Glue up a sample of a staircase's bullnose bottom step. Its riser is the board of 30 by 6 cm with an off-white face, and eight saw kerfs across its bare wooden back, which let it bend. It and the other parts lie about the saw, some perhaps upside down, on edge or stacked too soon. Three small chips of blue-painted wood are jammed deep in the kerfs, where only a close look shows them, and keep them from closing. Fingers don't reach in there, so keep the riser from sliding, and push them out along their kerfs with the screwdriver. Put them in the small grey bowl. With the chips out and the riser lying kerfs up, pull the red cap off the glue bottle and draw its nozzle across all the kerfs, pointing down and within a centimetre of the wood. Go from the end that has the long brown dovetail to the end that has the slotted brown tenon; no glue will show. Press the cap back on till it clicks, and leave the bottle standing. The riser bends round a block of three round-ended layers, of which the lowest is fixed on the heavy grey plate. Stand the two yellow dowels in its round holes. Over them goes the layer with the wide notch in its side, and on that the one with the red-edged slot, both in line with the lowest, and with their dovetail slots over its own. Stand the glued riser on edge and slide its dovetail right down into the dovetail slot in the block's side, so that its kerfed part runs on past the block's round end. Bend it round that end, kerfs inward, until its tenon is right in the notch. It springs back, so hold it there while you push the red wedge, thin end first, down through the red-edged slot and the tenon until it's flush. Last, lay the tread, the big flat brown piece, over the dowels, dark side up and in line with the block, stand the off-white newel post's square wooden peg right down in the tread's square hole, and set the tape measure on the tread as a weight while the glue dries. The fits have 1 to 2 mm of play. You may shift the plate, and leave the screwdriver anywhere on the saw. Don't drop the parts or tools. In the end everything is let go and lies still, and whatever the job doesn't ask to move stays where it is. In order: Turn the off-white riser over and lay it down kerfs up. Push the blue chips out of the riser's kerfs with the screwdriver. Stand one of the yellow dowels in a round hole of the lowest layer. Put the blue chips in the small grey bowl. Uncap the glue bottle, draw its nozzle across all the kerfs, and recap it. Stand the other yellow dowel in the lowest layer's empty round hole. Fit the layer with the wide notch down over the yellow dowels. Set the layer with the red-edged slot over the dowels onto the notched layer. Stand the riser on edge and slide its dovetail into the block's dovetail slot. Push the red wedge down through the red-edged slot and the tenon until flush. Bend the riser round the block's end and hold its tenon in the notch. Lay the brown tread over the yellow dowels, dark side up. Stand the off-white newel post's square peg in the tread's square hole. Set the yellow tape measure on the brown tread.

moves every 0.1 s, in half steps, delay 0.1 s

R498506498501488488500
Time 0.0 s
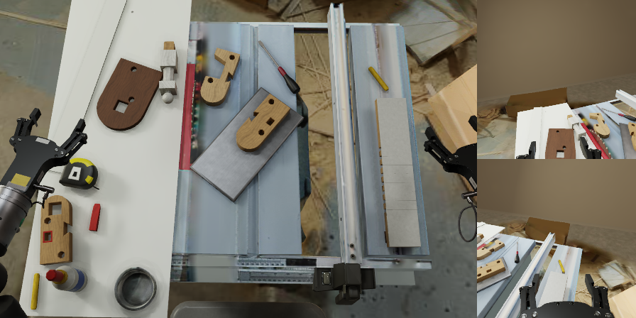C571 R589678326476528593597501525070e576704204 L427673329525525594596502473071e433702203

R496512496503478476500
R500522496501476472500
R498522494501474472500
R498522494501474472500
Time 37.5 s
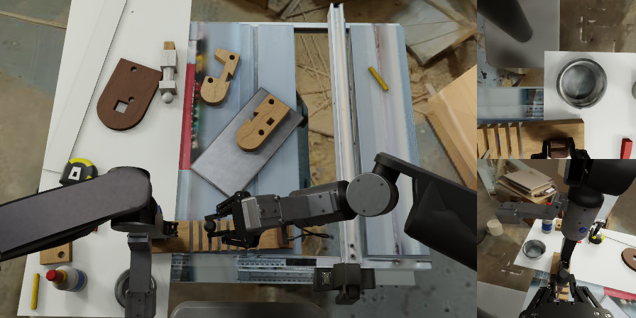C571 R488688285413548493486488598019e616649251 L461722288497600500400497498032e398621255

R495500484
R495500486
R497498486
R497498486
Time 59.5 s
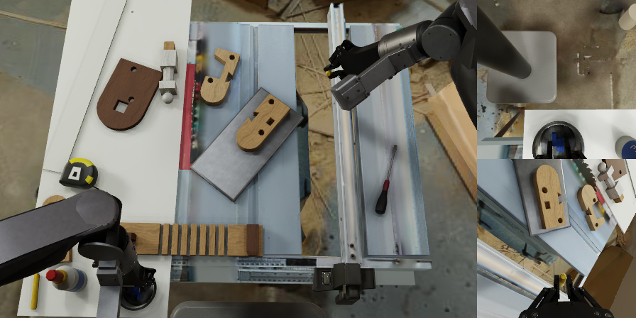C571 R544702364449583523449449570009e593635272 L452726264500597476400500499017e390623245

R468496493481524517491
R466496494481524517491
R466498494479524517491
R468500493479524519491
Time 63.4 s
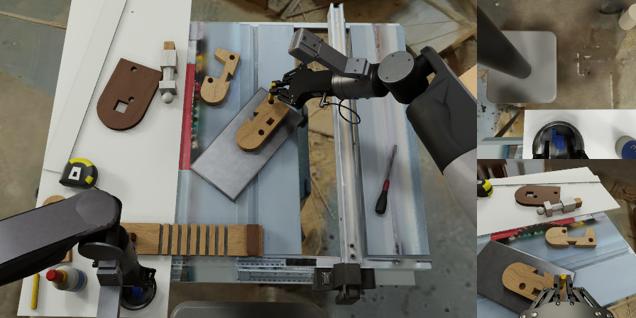C571 R518709359426562525532500595009e594651269 L452726264500597476400500499026e390623245

R500516500 L500480500
R500514498 L500464500
R500516498 L502460504
R500516498 L502476504
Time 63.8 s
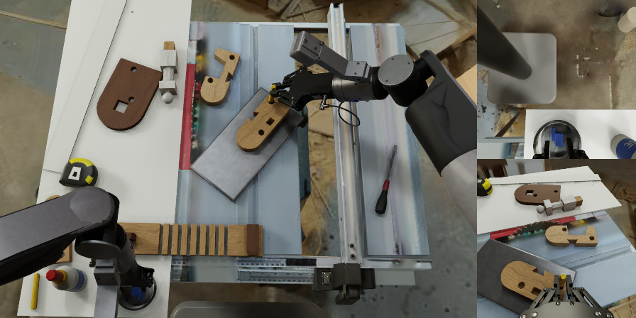C571 R518711359425561525532501595009e593652269 L452721263500597476400499498026e390622244

R500518498 L500480502
R500520498 L500480500
R502520496 L502480502
R502522496 L502482502
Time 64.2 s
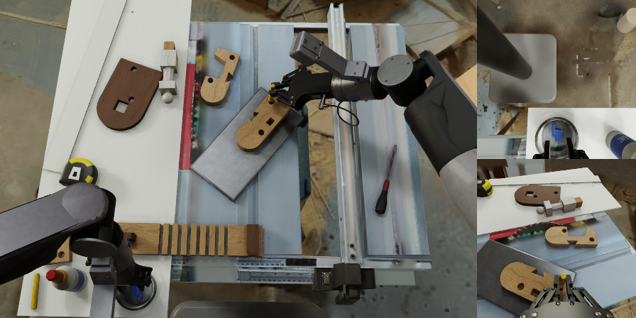C571 R517711360425561525532500595009e593652269 L452717264500597476400499498026e389621242

R504522496 L500484502
R504524496 L500484502
R504526496 L502484502
R504526496 L502486502
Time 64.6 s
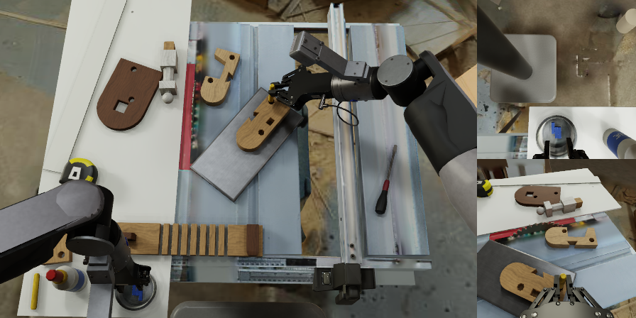C571 R517711360424560525532500595009e593652269 L452714264500597476400500498026e389620241

R504526494 L500492500
R506526494 Le502488502
R506526494 Le504488502
R506526494
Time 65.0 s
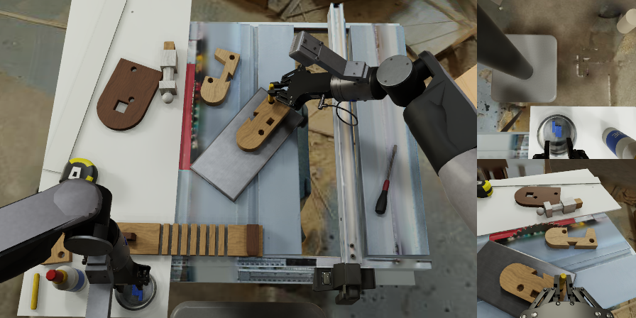C571 R517711360424560525532500595009e592653269 L452713264500597476400500498026e389619240

R506526494
R506526494
R506526494
R506526494
R506526494
R506526494
R506526494
R506526494
R506526494
R506516494
R506506494
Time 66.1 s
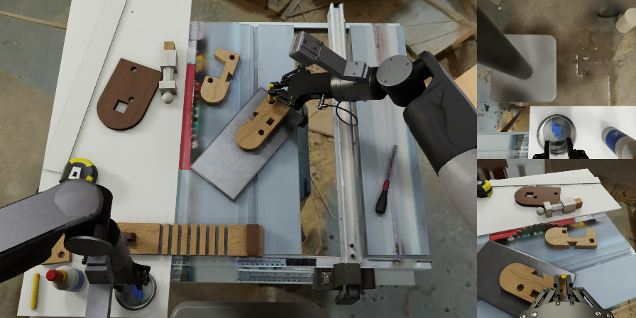C571 R517711360425561525532500595009e593652269 L452713264500597476400500499026e389618241

R504494496
R504482500
R502486500
R500494500
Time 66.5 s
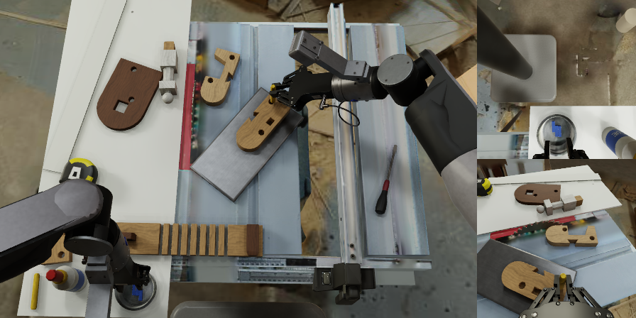C571 R518710359426562525532501595009e593652269 L452713264500597476400500499026e389618241

hold
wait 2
R502502498500500506491
R502502498503500512491
R506510498502502508491
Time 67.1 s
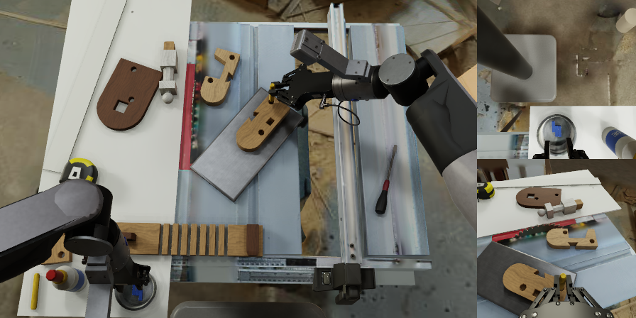C571 R517709359424559525532501595009e594652268 L452713264500597476400500499026e389618241

R506512498
R500510498
R498510498
R500512500
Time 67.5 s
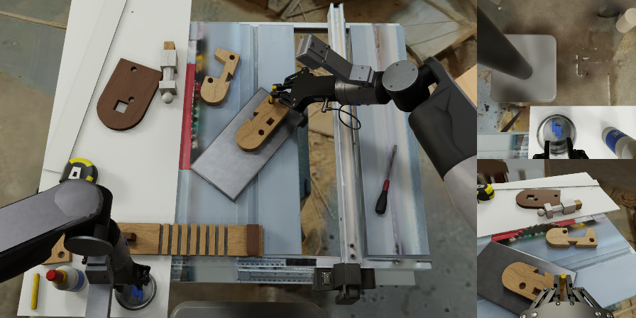C571 R518711359422558526532501595009e595654267 L452713264500597476400500499026e389618241

R500514500
R500518500
R502520498
R502514498
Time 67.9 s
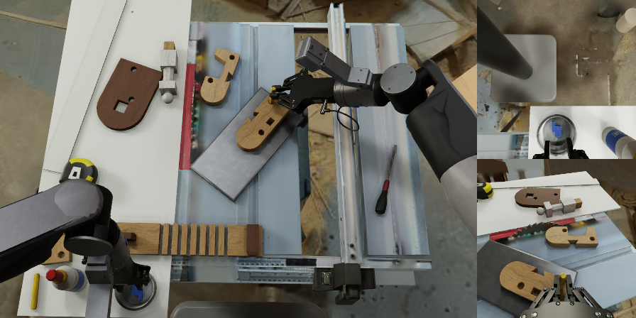C571 R518713359422557526533501595009e594655268 L452713264500597476400500499026e389618241

R502508498
R502506500
R502504500
R502504498
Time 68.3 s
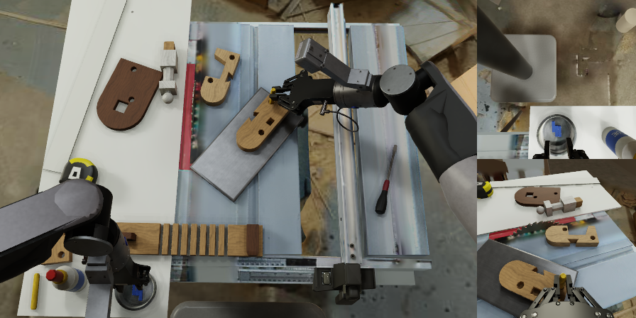C571 R518714359422557526533501595009e593655268 L452713264500597476400500499026e389618241

R502504498
R502504498
R502504500
R502504500
R502504500
R502504498
R502504498
hold
R500504500498500500515 L510478510503494484514
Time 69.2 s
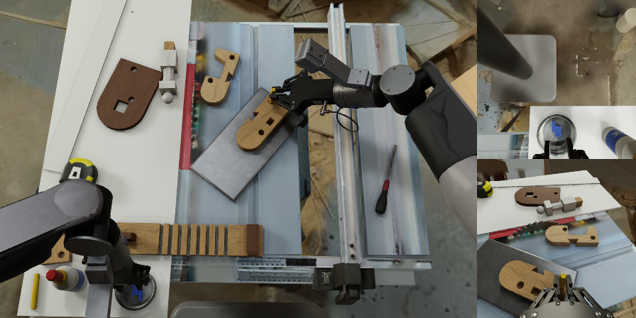C571 R518714359422557526532501595009e593655268 L452713264500597476400500499026e388619239

R500504500498500500515 L521456519505490470514
R500502500500500500512 L525444527508486464509
L523444529508484464500
R518476489 L523442527508484464500
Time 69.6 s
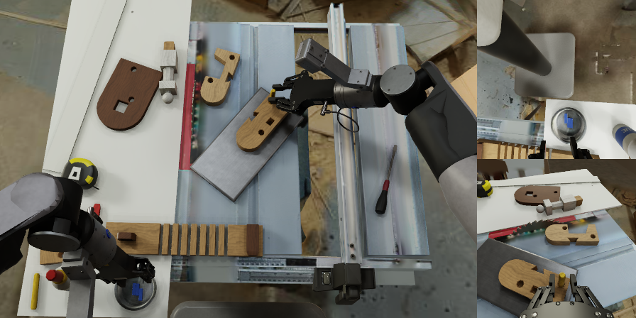C571 R518714359422557526533501595022e594655267 L456705266521596480402520493039e384622230

R539454480 L521442527508484464500
R513450469502496504500 L517450525509486468500
R474460455502492506500 L513458523507488474500
R454470448500490506500 L513460519505490476500
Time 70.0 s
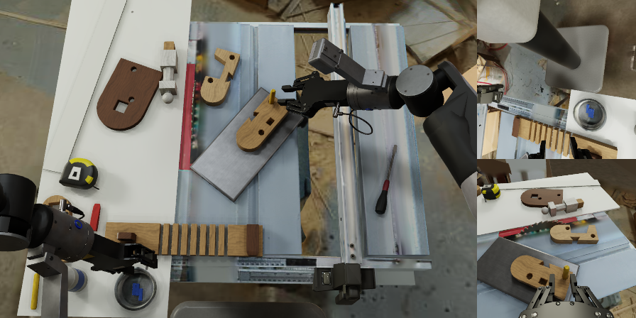C571 R521708354421557525531501595023e601653264 L461694271545588487411544486039e381628218

R452476450500492506500 L491466514507492486500
R448478450500492506500 L468470511508492496500
R444480448500490506500 L464468510510492498500
R465486468500494506500e504514492 L476478509508494498500
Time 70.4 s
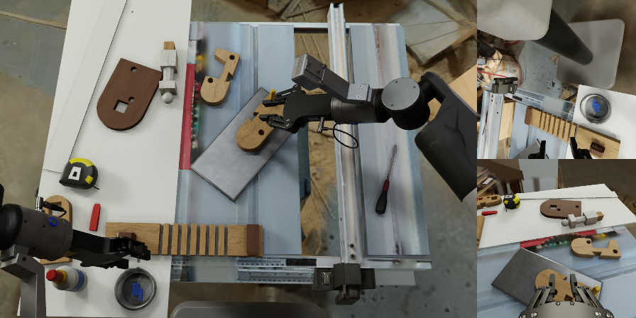C571 R511703344418554520525502597023e604653261 L458687273553585494416551484039e380633212

R465490468500494506500e502518492 L470496501504498508500
R454490458500492506500 L456508494503502520500
R444488446500490506500 L450508492503502524500
R462490466500494504500 L468508493501500514500
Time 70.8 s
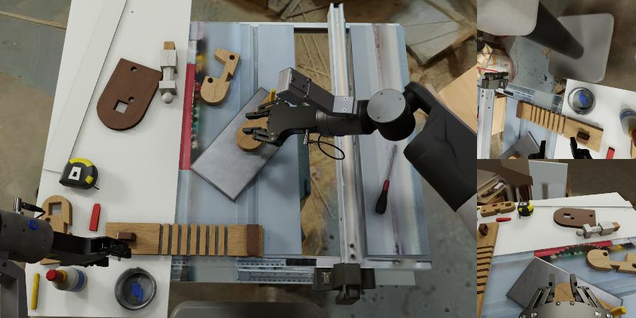C571 R503701336415551516520503598023e605656260 L451686273546589498412545485039e380635208

R462494466500494504500 L457516488499502520500
R452492458502492506500 L447518484499502526500
R441492445500490508500 L437520483499502530500e503444486
R460496464500494506500 L449518484497502526500e504452490
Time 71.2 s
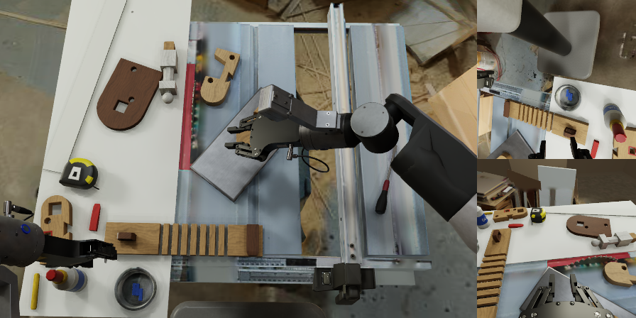C571 R494700328413548512515503599023e604657260 L445687273537593499408536486039e380630206

R460498464500494504500e490522496 L445518482497504528500e504450492
R452496458500492506500e488526497 L441518483499504530500
R439494445498490508500 L445518482499502528500
R462498466500494504500 L465510490499502516500
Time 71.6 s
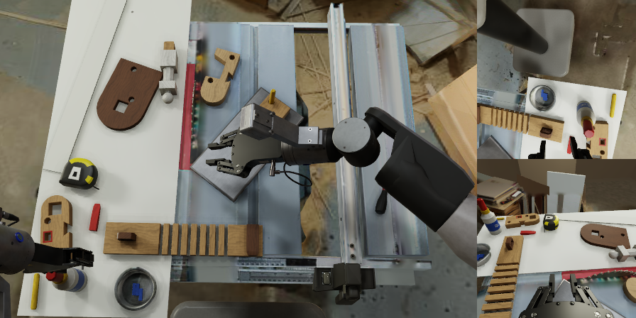C571 R486700320411545508510503599023e603661259 L434690270519598500402518488039e381622204

R460498464500494504500 L465508490499502516500
R452498456500492506500 L454512490501502522500
R441498443500488508500 L447512488501502524500
R462500464500494504500 L468508491501500516500e510458494
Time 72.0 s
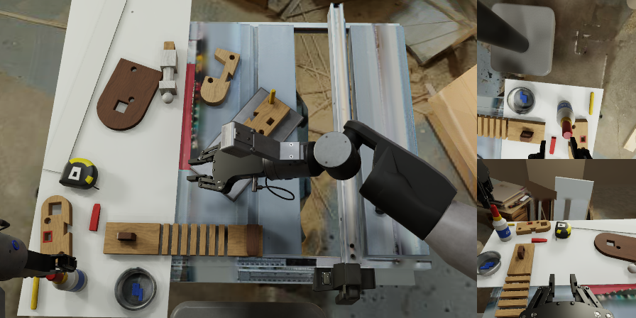C571 R477699312409542504506503600023e600663260 L425692269505600500401505490039e382618202

R462500462500494504500 L488504495e510458498
R452498454500492506500 L496502494
R441500443500490506500e470532499 L498502496
R460500462500494504500e478526497
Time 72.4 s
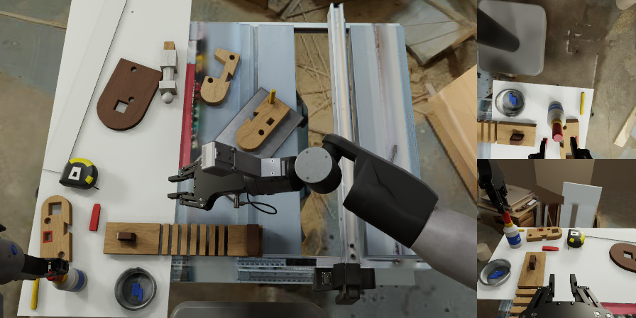C571 R469700304408539500501502600023e597666260 L423693268500600501401500490039e383612201

R460498464498494506500 Le510466502
R452500458500492506500 Le514458503
R442502447500490506500 L494500496
R462502462500494504500 L496500498
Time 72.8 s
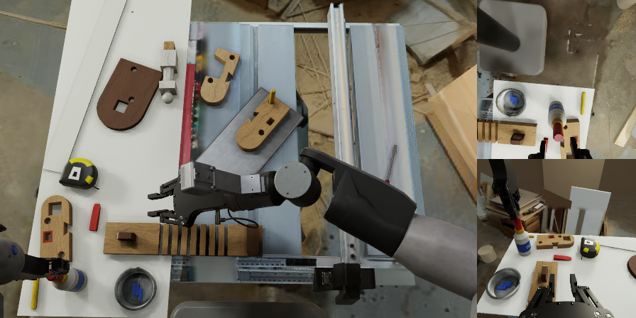C571 R460700296407536495496502600023e592671260 L423693268500600501401500490039e385608201

R462504462500494506500
R454510456500492506500
R443514444498490506500 Le506482502
R464508466498494504500e472524493 Le508480502
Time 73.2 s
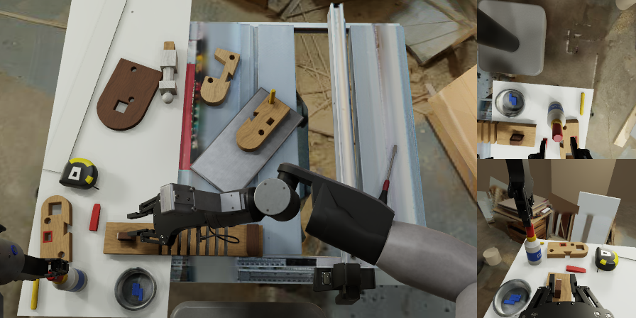C571 R451702288406533491491501600023e587674260 L423693268500600501400500490039e385607202

R464512466498494504500e472526491 L496502498
R454516462500494506500
R448518452500492506500
R464514466498494504500
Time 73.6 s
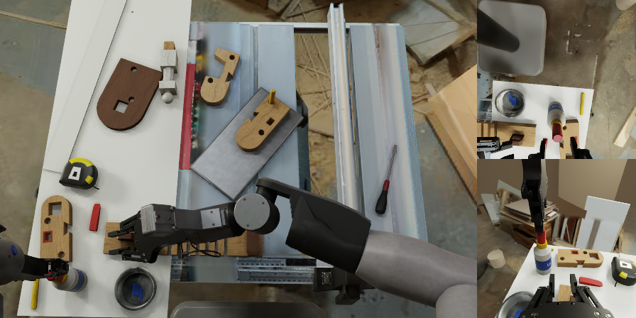C571 R443704280405530487486501599023e581678259 L422693268500600500401500490039e386605202

R473512473498496502500
R473512475500496502500
R473510473500494502500
R477508479
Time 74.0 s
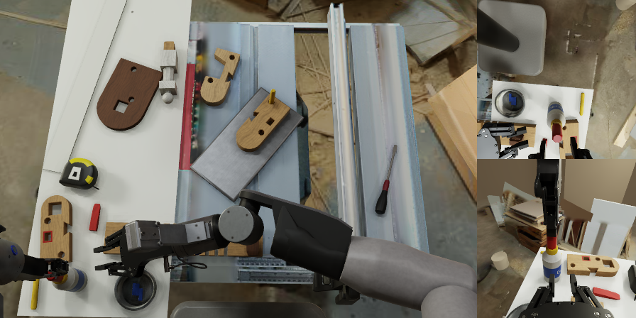C571 R437707275406528483483501598023e576681259 L422693268500600500401500490039e386605202

R481506483500498502500e484514491
R485504487e486514491
R488502491498498502500
R490502492
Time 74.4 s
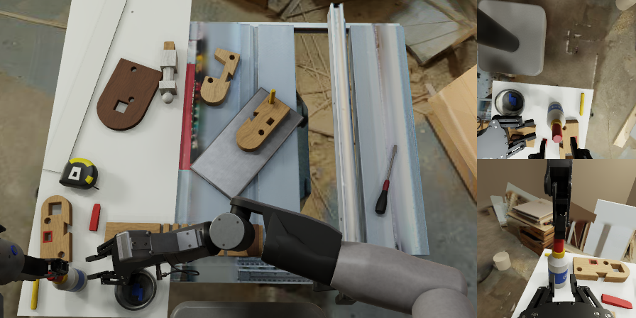C571 R434709271406527482481501598023e573683258 L422693268500600500401500490039e386605202

R490502490500498502500
R487504489
R490504492
R494500496
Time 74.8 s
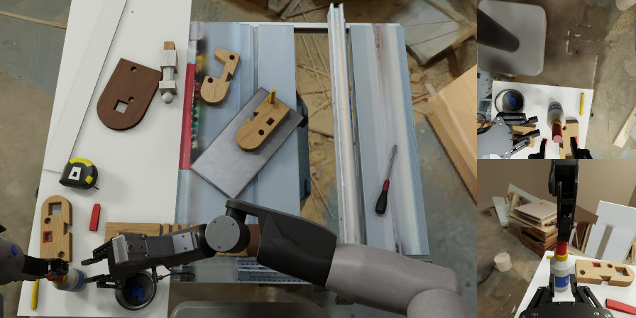C571 R432709270406527481480500598023e571683258 L422693268500600500401500490039e386605202

hold
hold
hold
R500500498500500502540 L500518500
R500500500500500502540 L502536500
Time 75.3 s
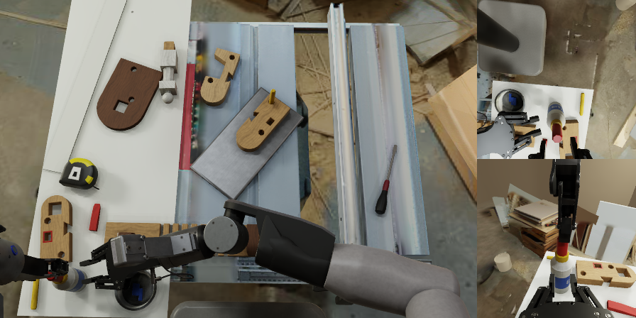C571 R432709269405526480480500598029e571684257 L422694268499600501401499490039e386605202

R500502500500500500534 L506538498
R500502500500500500516 L506530498
R482510497500500500506 L504516500
R468516493 L504506498
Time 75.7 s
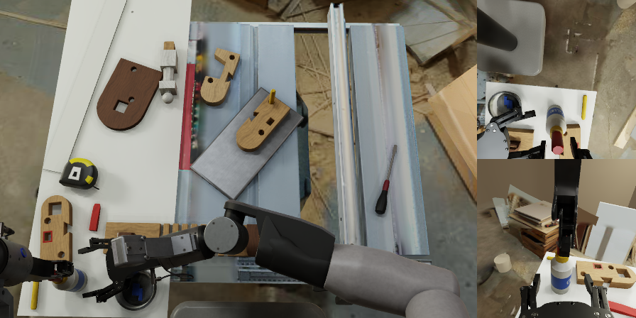C571 R431709270405526481480500598069e570684257 L422700268499600500401499490039e384609203

R463516490 L500500500
R472512491
R480510493
R484510495
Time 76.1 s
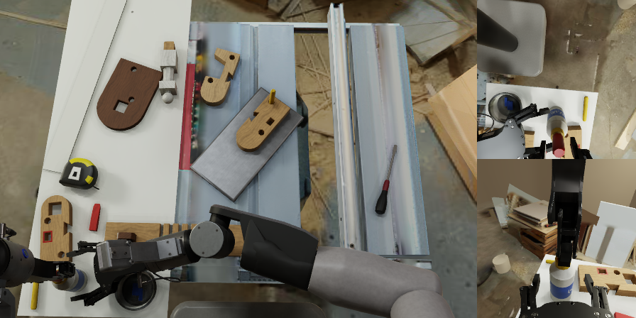C571 R425712268405526481480500598069e564685257 L423701268500600500401500490039e384609204

R486510497
R486508497 Le504490502
R488508497 Le504490502
R488508497
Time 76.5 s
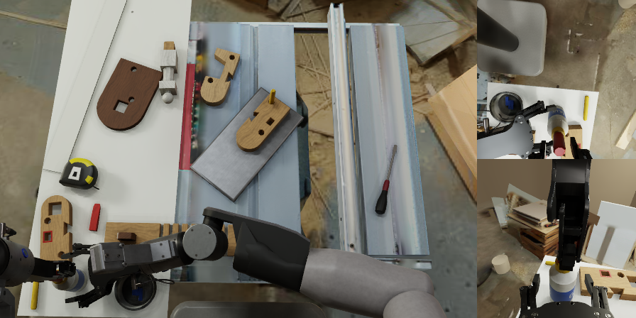C571 R422714268405526481480500598069e561685257 L423700268500600500401500490039e384609204

R488508497
R492504498
hold
hold
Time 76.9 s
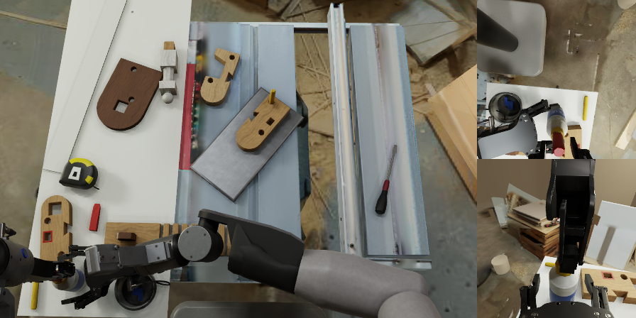C571 R421715267405526481480500598069e559685256 L423700268500600500401500490039e384608204

hold
hold
R500500498500500500460 L500500500500500500461
R500500498500500500460 L500500500500500500461
R500500498500500500460 L500500500500500500474
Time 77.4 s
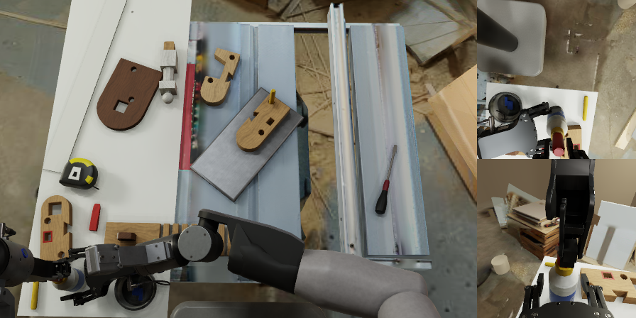C571 R421715267405526481480500598049e559685256 L423700268500600500401500490022e384608204

R500500500500500500460 L500500500500500500483
R500500500500500500460 L500500500500500500483
R500500498500500500460 L500500500500500500483
hold
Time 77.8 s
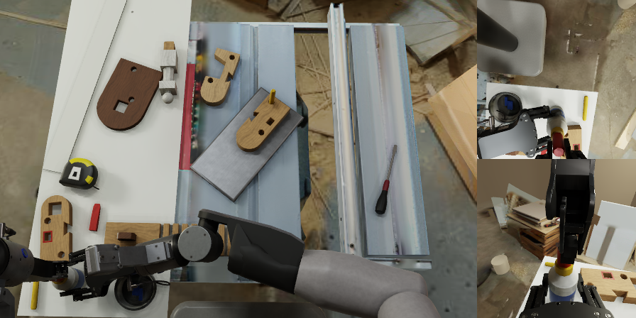C571 R421715267405526481480500598042e559685256 L423700268500600500401500490018e384608204

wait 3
L500492500
L500484500
L500474502
L500468502
L500478504
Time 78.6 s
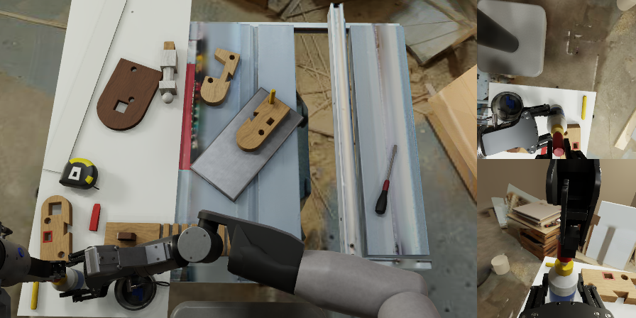C571 R421715267405526481480500598042e559686256 L423697268500600500401500489018e385606203

L498482502
L500480500
L498480500
L498484500
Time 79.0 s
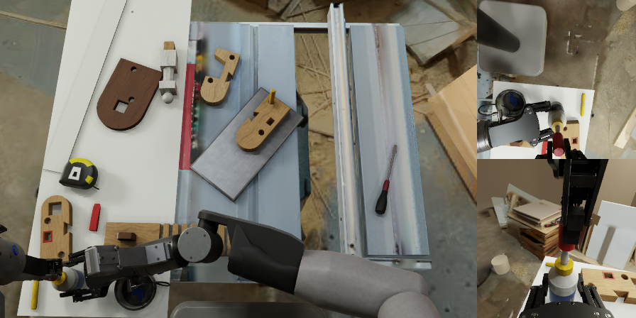C571 R421715267405526481480500598042e559686256 L423693268500600500401500489018e386603202

L500484500
L500484502
Re500492508 L498486502
Re500492510 L498490500
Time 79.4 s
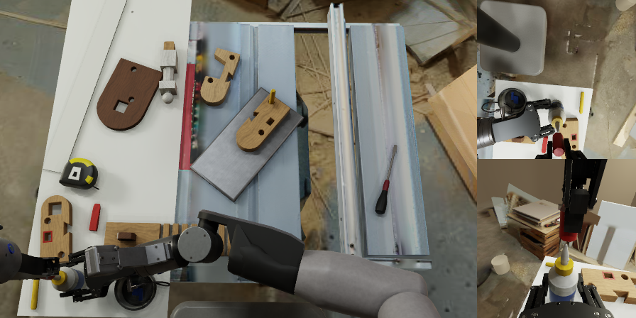C571 R421715267405526481480500598042e559685256 L423690268500600500401500489018e387601201

L498494498
hold
hold
hold
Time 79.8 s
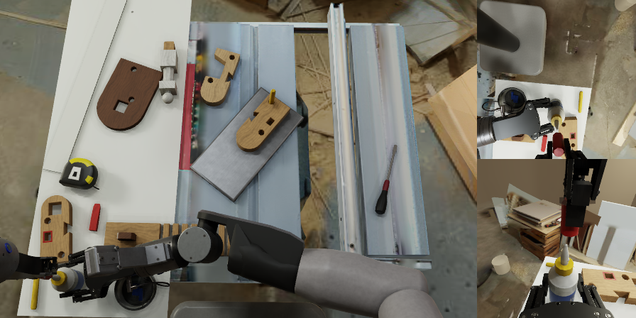C571 R420715267405526481480500598042e560684258 L422689268500600500401500490018e388601202

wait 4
R510474508502498498490 L491498528
R521448513504498496490 L483496557
R515448513 L486498547
R515464531516496495490 L488498547
R522478551525494485490 L483496559
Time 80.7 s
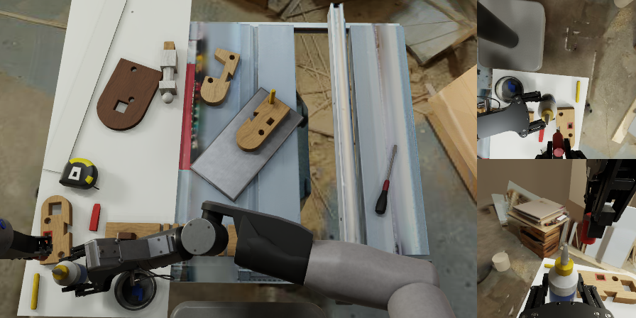C571 R424709269407530480479498598042e563681261 L420688277499600501401499490018e386603208

R516480543522496489490 L486500545e506492540
R514478543522496489490 L495504516e507486518
R522482553527492483490 L496502502
R514480543520494489490
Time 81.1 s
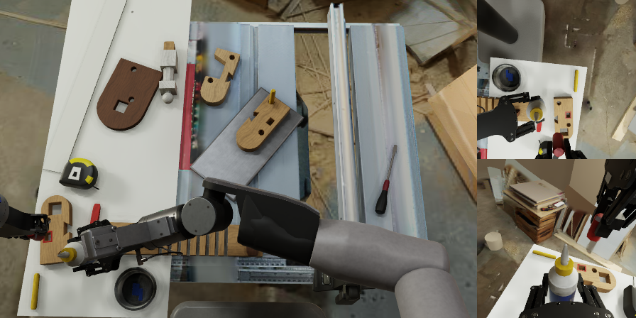C571 R428707279411542483474485595042e564673267 L418687283500600500401500490018e387602214

R514482545520496489490
R522484553527494483490
R514482541520496489490
R514482543520496489490e495470514
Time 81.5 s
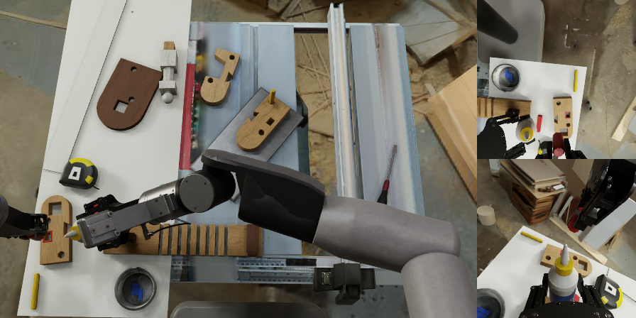C571 R432704289416553488469473591042e564664272 L417687283500600500401500490018e387602214

R520486553527494483490e493462516
R512480542520496491490
R512478542520496489490
R520484553525494483490
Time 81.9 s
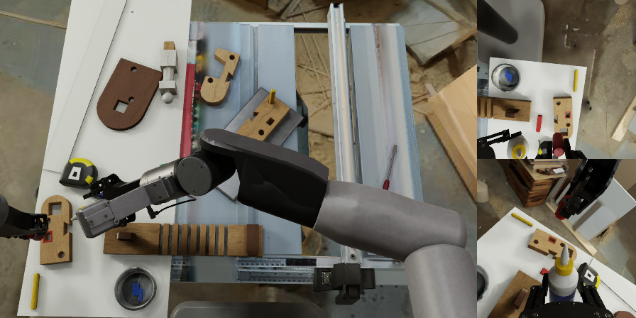C571 R436702298422563493463463585042e563657275 L417687283500600500401500490018e387602214

R512482544520496489490
R512484542520494489490
R520486551527492483490
R514484541520496489490
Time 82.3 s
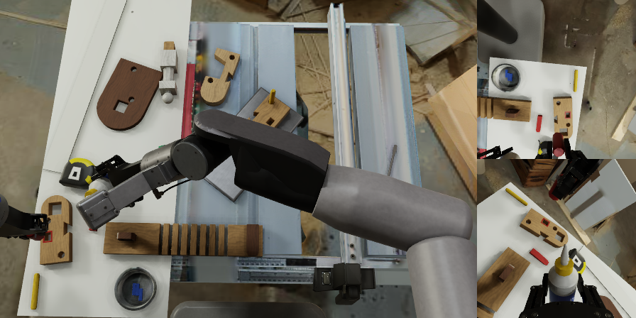C571 R440700307429571501456454577042e562650277 L417688283500600500401500490018e387602214

R514484539519496487490
R522486553527494481490
R527478557533492480490
R528482547533490482490
